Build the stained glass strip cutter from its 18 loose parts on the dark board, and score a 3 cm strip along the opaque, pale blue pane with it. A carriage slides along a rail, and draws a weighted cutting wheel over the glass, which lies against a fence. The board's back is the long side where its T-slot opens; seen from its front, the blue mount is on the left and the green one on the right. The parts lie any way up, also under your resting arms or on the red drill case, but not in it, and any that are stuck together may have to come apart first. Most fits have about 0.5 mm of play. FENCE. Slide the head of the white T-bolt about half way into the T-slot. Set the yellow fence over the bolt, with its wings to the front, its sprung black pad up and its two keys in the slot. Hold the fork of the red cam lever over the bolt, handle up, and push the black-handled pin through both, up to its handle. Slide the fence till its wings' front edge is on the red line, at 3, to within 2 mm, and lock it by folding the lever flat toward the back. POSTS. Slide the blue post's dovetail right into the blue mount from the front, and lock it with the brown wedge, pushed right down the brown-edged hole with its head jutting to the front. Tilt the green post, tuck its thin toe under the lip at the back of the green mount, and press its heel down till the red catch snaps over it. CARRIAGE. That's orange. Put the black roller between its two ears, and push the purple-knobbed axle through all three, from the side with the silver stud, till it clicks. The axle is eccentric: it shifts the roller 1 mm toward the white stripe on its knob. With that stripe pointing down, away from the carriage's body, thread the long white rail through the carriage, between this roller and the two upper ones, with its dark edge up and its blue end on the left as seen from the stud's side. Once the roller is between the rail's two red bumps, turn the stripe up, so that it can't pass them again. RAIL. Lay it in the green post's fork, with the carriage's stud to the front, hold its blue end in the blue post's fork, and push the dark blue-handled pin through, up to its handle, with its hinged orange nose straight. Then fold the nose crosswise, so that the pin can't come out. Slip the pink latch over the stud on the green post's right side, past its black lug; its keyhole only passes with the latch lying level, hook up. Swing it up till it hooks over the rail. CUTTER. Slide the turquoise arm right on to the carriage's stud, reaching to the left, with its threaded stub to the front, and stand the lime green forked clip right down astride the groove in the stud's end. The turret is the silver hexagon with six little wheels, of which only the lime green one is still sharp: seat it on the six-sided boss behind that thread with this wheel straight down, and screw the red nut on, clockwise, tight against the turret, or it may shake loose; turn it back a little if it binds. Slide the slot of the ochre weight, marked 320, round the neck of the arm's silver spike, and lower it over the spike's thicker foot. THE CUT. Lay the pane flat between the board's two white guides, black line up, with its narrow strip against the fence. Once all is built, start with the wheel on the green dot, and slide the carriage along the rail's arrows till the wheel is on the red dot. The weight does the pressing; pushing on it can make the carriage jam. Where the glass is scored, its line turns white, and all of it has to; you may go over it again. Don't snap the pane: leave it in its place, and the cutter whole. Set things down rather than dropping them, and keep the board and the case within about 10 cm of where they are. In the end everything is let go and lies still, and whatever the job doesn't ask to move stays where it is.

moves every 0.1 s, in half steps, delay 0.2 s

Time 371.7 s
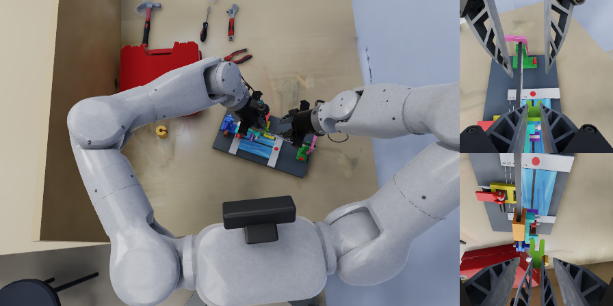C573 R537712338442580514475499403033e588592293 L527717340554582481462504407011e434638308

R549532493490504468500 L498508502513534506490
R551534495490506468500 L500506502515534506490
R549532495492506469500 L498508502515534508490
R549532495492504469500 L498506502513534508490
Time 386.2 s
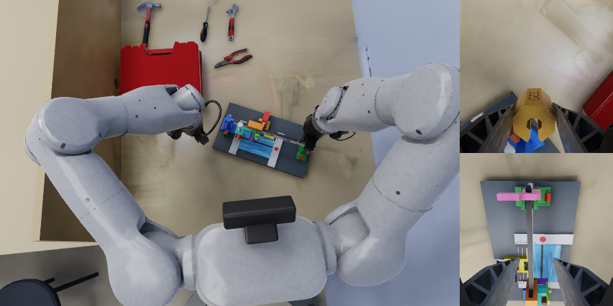C573 R556723335480598506467499406033e574590297 L474738343505600507436498577038e426622300

L565480485502468502490
L564480487502470500490
L542486492502484500490
L535486497502486500490
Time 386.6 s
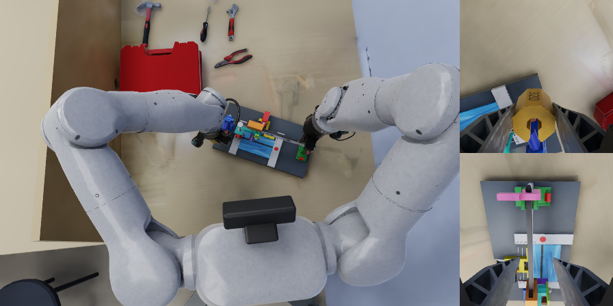C573 R556723335480598506467499406033e574590297 L488735339504600508418499557038e435619303

L537486493502480500490
L541486494502482500490
L525490497502490500490
L520494505502492500490
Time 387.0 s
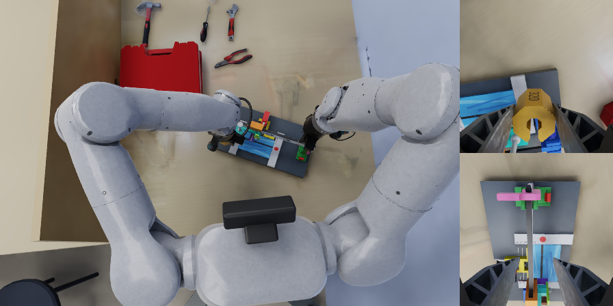C573 R556723335480598506467499406033e574590297 L498733337503600508410499544038e441618305

L519496509502492500490
L521496509502494500490
L517498508502494500490
L515498508502494500490
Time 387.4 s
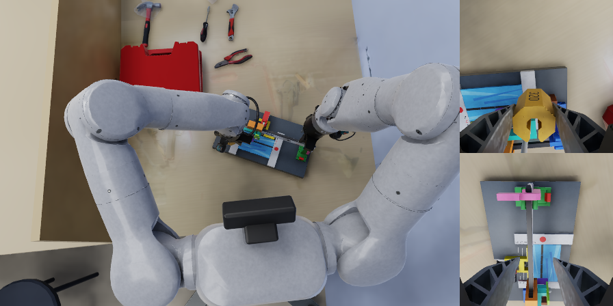C573 R556723335480598506467499406033e574590297 L501732337502600509408498539038e445617306

L513498506500494500490
L513498506500494500490
L513498508502494500490
L507498505
